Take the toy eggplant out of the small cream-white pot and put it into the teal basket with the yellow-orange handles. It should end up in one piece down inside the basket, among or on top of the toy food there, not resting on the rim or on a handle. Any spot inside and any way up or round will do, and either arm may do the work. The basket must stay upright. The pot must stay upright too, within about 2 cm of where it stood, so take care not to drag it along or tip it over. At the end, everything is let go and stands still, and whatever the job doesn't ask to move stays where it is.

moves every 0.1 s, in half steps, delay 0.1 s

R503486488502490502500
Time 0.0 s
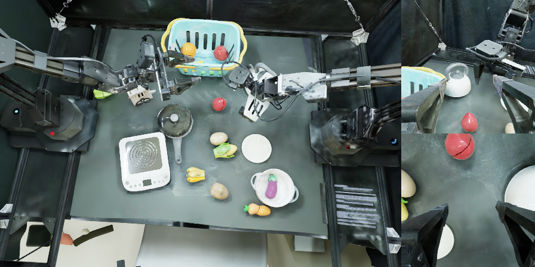C572 R539698340474595519551497586060 L495661350598501520520488403059

R507470476504480504500
R512454451506464506500
R517446431506452506500
R526452409506440504500
R529458398508432502500
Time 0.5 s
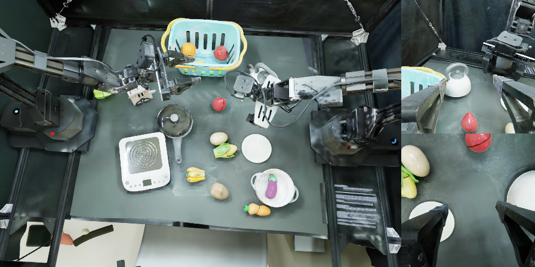C572 R543691330468594515526493596060 L495661350598501520520488403059

R531470394508428498500
R533478394508428496500
R533486398508430494491
R533490398508430492491
R533498400508430490490
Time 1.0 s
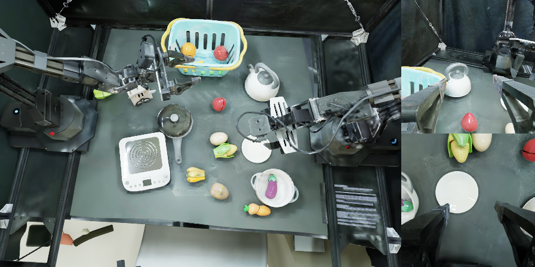C572 R550687308468595503471487595052 L495661350598501520520488403059

R531500402507430488495
R527504403507430486493
R525508401509430484495
R523516403509432482500
R523520405511434479500
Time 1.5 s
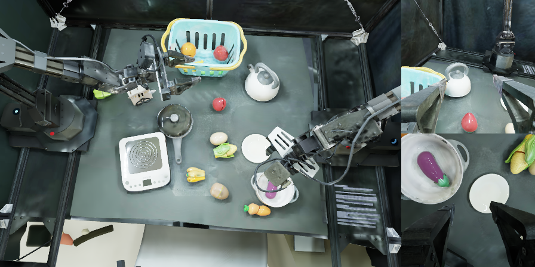C572 R557690289481598497424488564043 L495661350598501520520488403059

R520528421511444479500
R517534433511450477500
R510534453509464480500
R504530468507476484500
R499514480504488492500
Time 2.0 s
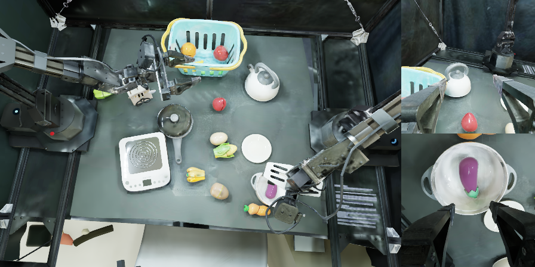C572 R561699278499600503406498534043 L495661350598501520520488403059

R495502486500494496500
R496494490
R496492490
R496492492
R494494492
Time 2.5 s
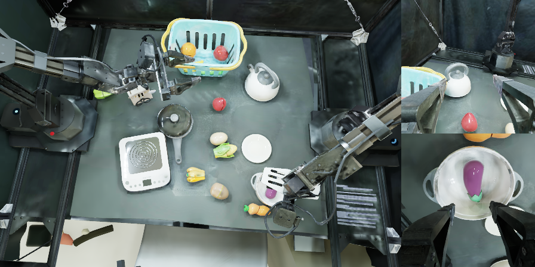C572 R561700277501600503405500533043 L495661350598501520520488403059

R494492492
R494492492
R494492492
R494492492
R496492492
R496492492
R496492492
R496494492
R492510490
R490528490
R490544490
R494554494498498500500
R500554498
R502552500
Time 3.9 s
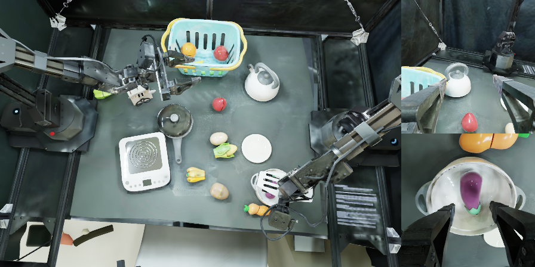C572 R559708275500600502405499532043 L495661350598501520520488403059

R502544502
R502540502
R502534504
R502528504
R504520504
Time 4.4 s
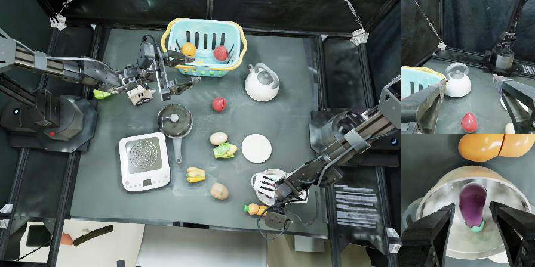C572 R559716275500600502405500531043 L495661350598501520520488403059

R504514504
R502508502
R504506504
R502502504
R502502504
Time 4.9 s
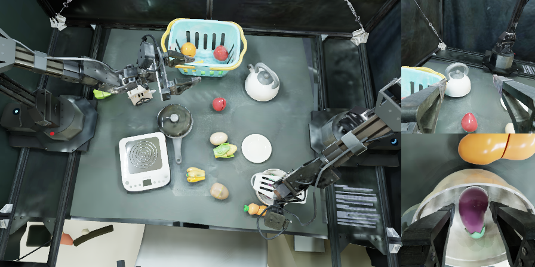C572 R559718275500600502405500531043 L495661350598501520520488403059

R504502504
R504502504
R504502504
R504500502
R504500502
R502500504
R502500504
R502500504
R504500502
R502500504500498500494
R502500502500498500494
R502500502500500500488
R502500502500500500488
R502500502500500500488
R502500502500500500488
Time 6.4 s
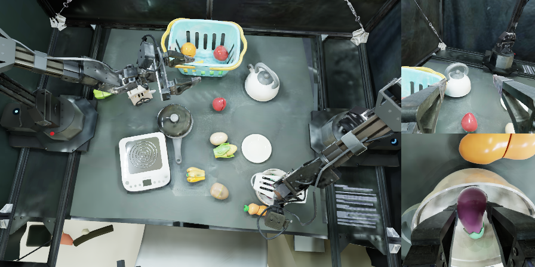C572 R559718275500600502405500531030 L495661350598501520520488403059

R502500502500500500494
R502500502500500500494
R502480502500500500494
R502460502500500500504
R500426500
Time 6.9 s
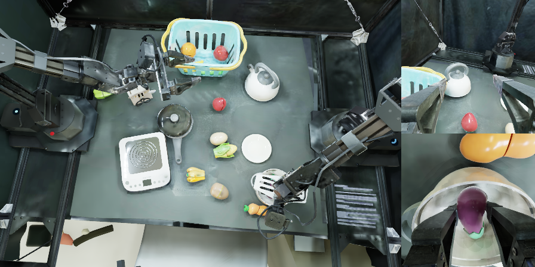C572 R560717276502600503405501531030 L495661350598501520520488403059

R494396496
R490372498496494504500
R490358502494488504504
R483358523494486504500
R476362543494486504504
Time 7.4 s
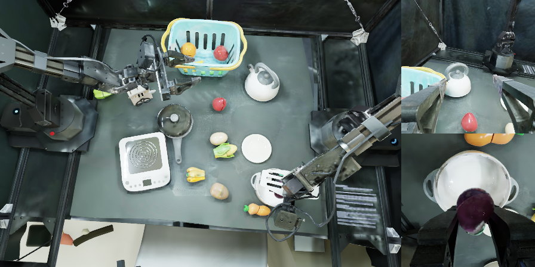C572 R559693277501600503403500524020 L495661350598501520520488403059

R464386576494488504504
R457406596492488504504
R452438616492488502500
R448460623494488504500
R448476627494488504500
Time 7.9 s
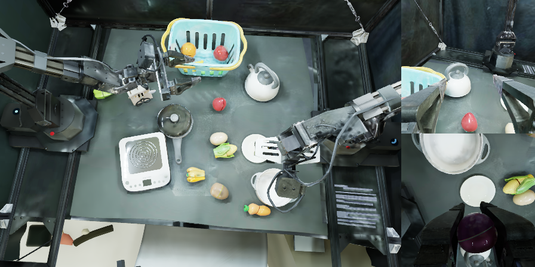C572 R551677299501600499401501511018 L495661350598501520520488403059

R446482627494488504500
R446490629494488502500
R446494629494488502500
R446494627494488502500
R448494627496486502500
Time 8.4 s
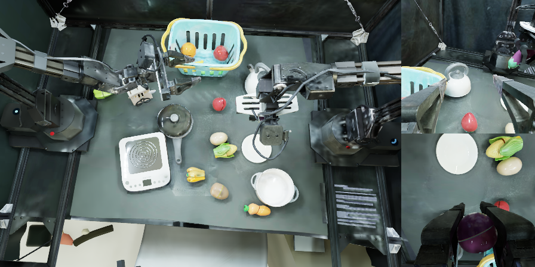C572 R540675327500600495400500498018 L495661350598501520520488403059

R448492629496486502500
R448492629496486502500
R448494631494486502500
R448492633496486504500
R450490629496488504500
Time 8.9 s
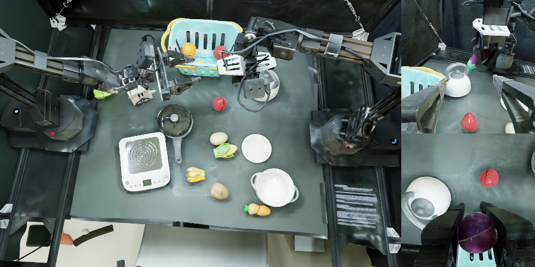C572 R529676354501600492401500484018 L495661350598501520520488403059

R450490627496488504500
R455490612496488502500
R463488604498490502500
R468486584498492504500
R474486573498492504500
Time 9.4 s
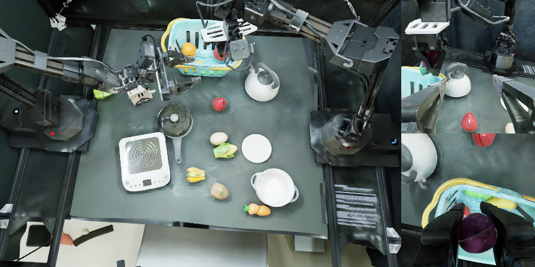C572 R519677378502599489403499475018 L495661350598501520520488403059

R481484557498494504500
R486484545
R493482526
R497484514
R500482506
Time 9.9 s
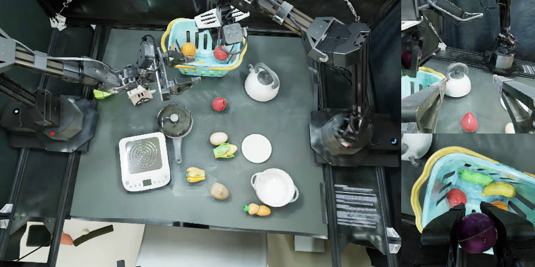C572 R516677386502599488404499473018 L495661350598501520520488403059

R500482504
R502482504
R502482504
R502482504
R502482504
R502482504
R502482504
R500482506
R500482504
R502486502
R502488502
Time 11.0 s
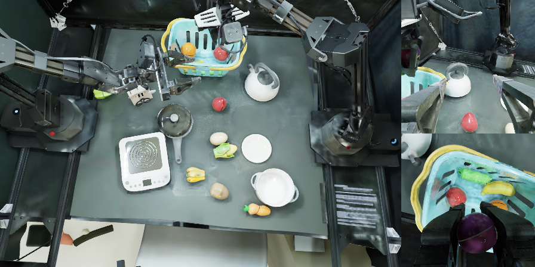C572 R516676386502599488404498473018 L495661350598501520520488403059

R502488502
R500488502
R502488502
R502488502
R502488502
R502488502
R502488502
R502488502
R502488502
R490504506
R481520513
R465548522
R455574528
R451586530
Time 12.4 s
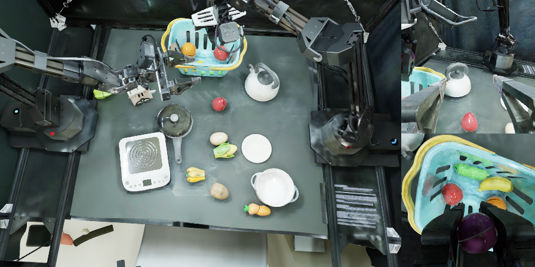C572 R511681390500599489404497473018 L495661350598501520520488403059

R451586528
R461586522
R469584516
R480576507
R488572501
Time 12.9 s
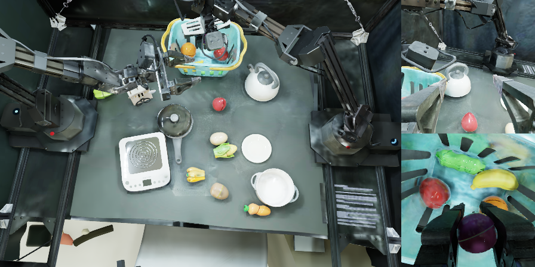C572 R504698395500599489404497473018 L495661350598501520520488403059

R494566496
R498564494
R500556492
R502550494
R504540492
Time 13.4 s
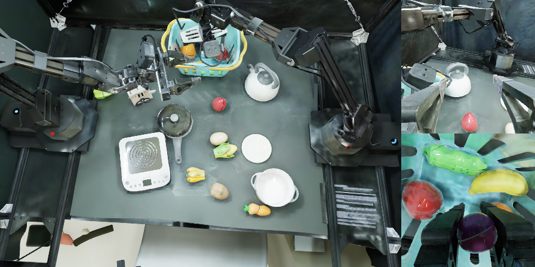C572 R503708396499599489404496473018 L495661350598501520520488403059

R504534492
R502526492
R502518492
R504516492
R504514494
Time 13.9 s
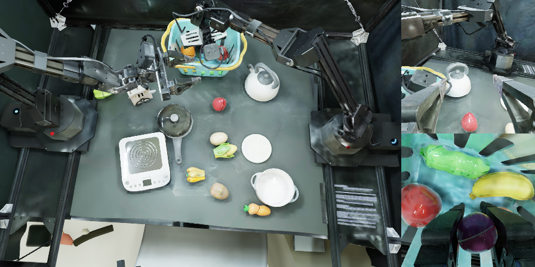C572 R503710396499599489404496473018 L495661350598501520520488403059

R504514492
R502514492
R502512492
R502512492
R502512492
R502512492
R502512492
R502510492
R502508496
R500506496
R498504496
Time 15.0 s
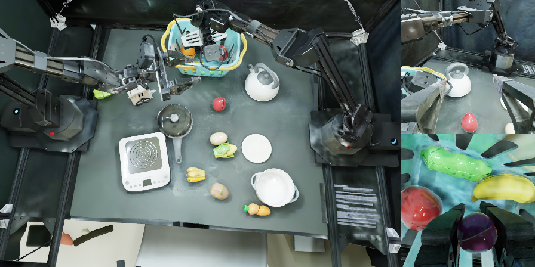C572 R503712395500599488404497473018 L495661350598501520520488403059

R498502496
R500502496
R498502496
R498502496
hold
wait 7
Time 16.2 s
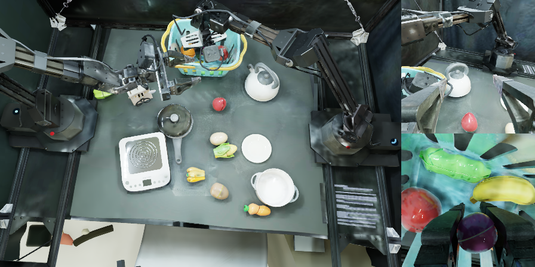C572 R503712395501599488404497473018 L495661350598501520520488403059

hold
R502504500
R500508500
R500510500
R500510502
R500506500500498500514
R500502500500498500508
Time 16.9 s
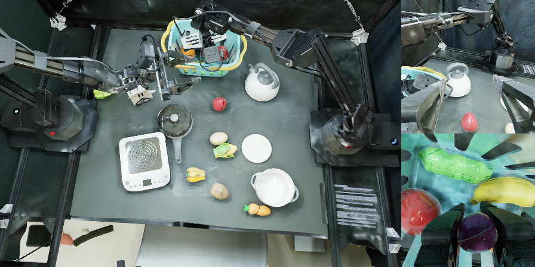C572 R503714395501599489404497473022 L495661350598501520520488403059

hold
hold
hold
hold
R500500500500500500507
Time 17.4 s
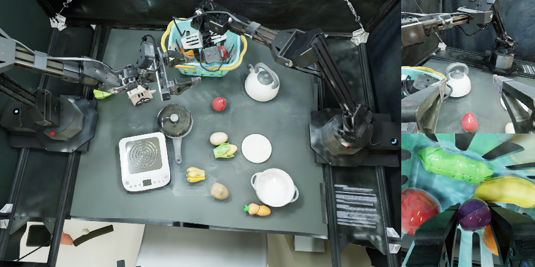C572 R503714395501599489404498472027 L495661350598501520520488403059

R500500500500500500507
R500500500500500500505
hold
hold
hold
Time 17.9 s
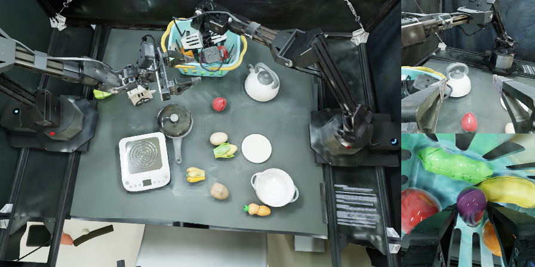C572 R503714395501599489404498472033 L495661350598501520520488403059

R500500500500500500511
R500500500500500500511
R500500500500500500506
hold
hold
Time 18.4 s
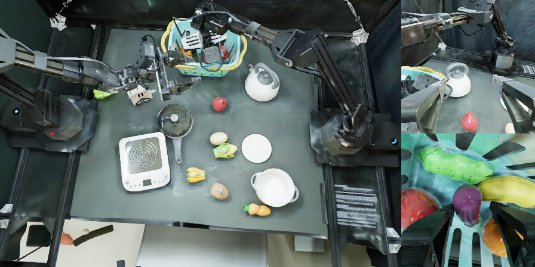C572 R503714395501599489404498472044 L495661350598501520520488403059

hold
R500484500
R500470500
R498438500
R496412502
R506380496502502504516
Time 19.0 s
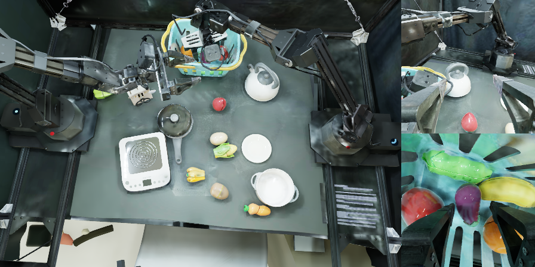C572 R504709394503599487404499471044 L495661350598501520520488403059

R515358489504502506516
R535348478504502506509
R548354468504502506500
R556384465502502506500
R554406465
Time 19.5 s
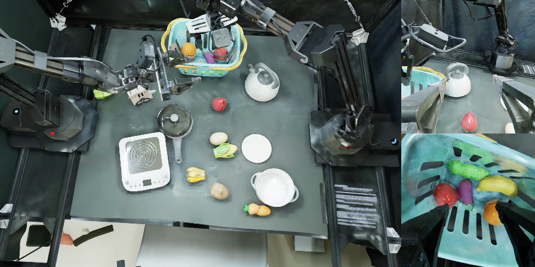C572 R512684389502599488404499471059 L495661350598501520520488403059

R545432474
R535448482
R522466491
R512478497
R506484502
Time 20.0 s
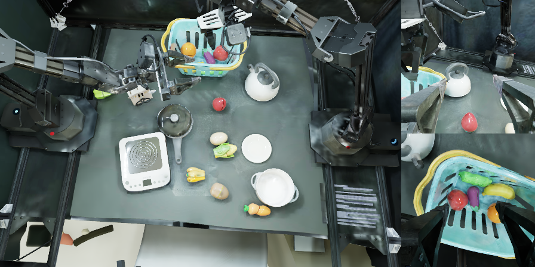C572 R517676384502599488404498471059 L495661350598501520520488403059

R504486504
R504484504
R504484504
R504484504
R504484504
R504484504
R504484504
R504488504
R502492506
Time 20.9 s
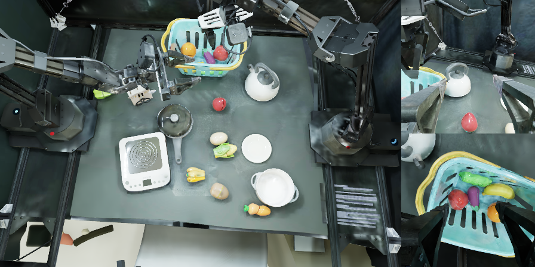C572 R518675384501599488404497471059 L495661350598501520520488403059

R502496504
hold
hold
hold
hold
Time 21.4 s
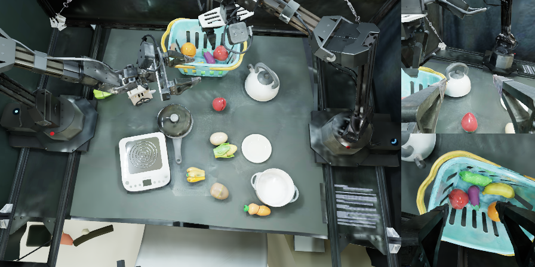C572 R518675385501599488404497471059 L495661350598501520520488403059

hold
hold
hold
hold
hold
